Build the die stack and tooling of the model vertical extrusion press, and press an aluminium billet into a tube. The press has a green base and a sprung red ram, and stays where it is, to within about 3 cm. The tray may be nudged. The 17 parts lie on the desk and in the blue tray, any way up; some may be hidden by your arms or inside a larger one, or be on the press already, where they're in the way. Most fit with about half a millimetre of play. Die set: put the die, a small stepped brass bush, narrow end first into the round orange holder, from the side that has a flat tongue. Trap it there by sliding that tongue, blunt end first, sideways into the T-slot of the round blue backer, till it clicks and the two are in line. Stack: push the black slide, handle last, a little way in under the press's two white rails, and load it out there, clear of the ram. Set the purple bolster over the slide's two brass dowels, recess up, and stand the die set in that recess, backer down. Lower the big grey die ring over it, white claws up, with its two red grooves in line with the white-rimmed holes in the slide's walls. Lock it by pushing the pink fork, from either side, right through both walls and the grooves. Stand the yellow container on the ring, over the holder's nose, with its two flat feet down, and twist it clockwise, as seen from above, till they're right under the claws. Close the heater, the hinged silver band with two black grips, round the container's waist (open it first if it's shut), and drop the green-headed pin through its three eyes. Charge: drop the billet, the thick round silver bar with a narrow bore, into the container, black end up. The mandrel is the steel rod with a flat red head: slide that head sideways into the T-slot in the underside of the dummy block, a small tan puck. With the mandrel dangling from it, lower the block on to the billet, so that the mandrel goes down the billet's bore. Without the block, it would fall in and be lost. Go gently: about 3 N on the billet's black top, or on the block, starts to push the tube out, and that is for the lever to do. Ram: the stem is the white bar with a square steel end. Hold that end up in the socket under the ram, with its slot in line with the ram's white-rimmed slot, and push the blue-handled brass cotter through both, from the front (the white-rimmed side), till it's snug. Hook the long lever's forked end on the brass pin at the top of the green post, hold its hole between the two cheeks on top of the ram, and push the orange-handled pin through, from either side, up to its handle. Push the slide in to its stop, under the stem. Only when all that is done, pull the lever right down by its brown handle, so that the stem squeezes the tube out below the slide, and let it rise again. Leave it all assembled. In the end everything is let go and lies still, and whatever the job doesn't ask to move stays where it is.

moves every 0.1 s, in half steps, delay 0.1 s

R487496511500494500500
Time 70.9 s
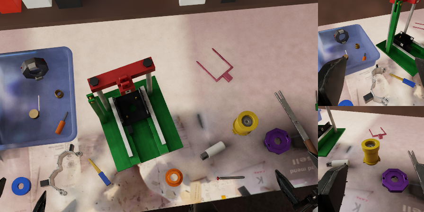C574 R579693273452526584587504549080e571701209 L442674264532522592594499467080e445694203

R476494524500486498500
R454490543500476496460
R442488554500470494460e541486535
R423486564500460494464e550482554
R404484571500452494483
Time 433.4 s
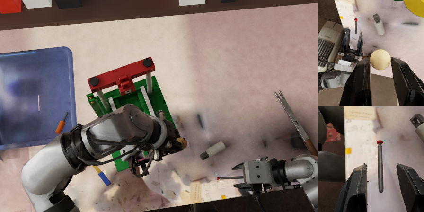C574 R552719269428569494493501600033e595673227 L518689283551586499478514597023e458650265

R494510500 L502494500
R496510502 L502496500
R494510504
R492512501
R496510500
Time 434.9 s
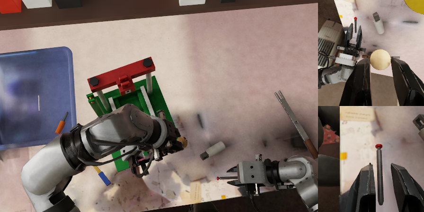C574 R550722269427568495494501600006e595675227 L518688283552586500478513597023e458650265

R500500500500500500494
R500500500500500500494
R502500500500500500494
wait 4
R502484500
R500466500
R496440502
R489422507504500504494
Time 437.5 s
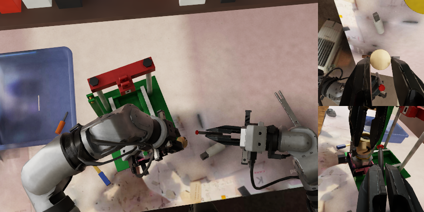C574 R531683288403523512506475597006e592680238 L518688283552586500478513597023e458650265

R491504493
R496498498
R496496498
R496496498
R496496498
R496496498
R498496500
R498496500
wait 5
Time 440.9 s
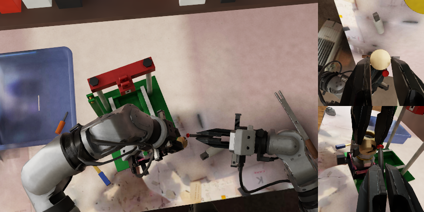C574 R528686288403522512507474596006e590683239 L518688283552586500478513597023e458650265

hold
hold
hold
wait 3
R500504498
R498504498
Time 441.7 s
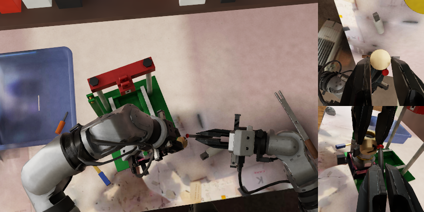C574 R528686287403522513507474596006e590683238 L518688283552586500478513597023e458650265

R498504498
hold
R500502498
R498502496
R498500496
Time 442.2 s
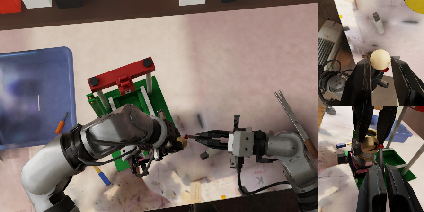C574 R528687287403522513507475597006e590683238 L518688283552586500478514597023e458650265

R498500496
R498500496
R496500496
R494500498
R494498498
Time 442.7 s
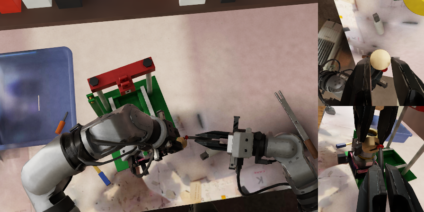C574 R527687287403522513507474596006e590683238 L518688283551586500478514597023e458650265

R494498498
R494500496
R494500496
R496502496
R496504494
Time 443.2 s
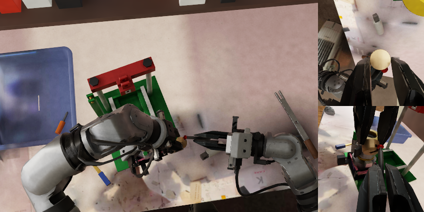C574 R526687287403522513507474596006e590684238 L519688284552585500478513597023e458650265

R498502496
R498504494
R498504496
R498504496
R498502498
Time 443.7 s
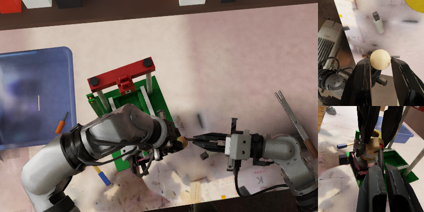C574 R526688286403522513507474596006e590684237 L518688283552586500478513597023e458650265

hold
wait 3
R498504498
R498504496
R498504496
R498504496
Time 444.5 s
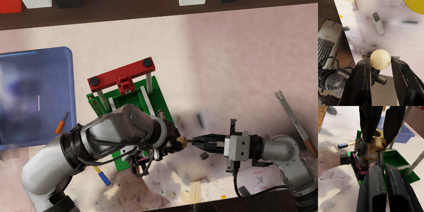C574 R526689285403522512507475596006e590684237 L518688283552586500478513597023e458650265

R498504496
R498506496
R498506496
R498506496
R498504496
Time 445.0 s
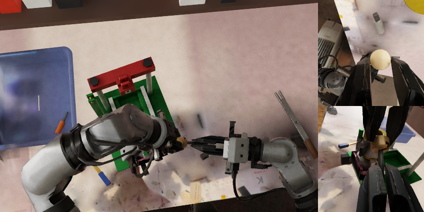C574 R526689284403521513507475596006e590685236 L518688283552586500478514597023e458650265

R498502496
R498502496
R498502496
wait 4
R500502500
hold
R500502502500500500514
R500500502500500498514
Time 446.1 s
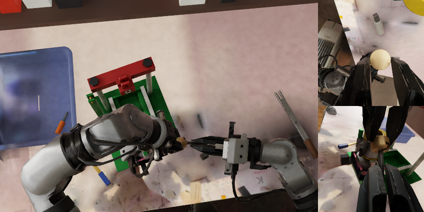C574 R525690284403521513507474596008e590685236 L518688283552586500478514597023e458650265

R500500502500500500511
R502496504
R502494504
R502494504
R502494504
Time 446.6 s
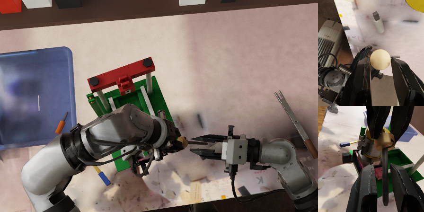C574 R525691284403523512506475597018e590685236 L518688283552586500478513597023e458650265

R502494504
R502496504
R502496504
R502496504
R502496504
R500496504
R500496502
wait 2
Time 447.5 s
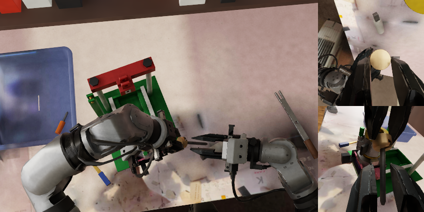C574 R525690284403522513507474596018e590685236 L518688283552586500478513597023e458650265

hold
R504494500
R506490500
R514484499 L498498502498494498490
R518480495 L496496502496490498490
R525472494 L494494500490482495490e491486489
R527464494 L492494501488478497490e487484487
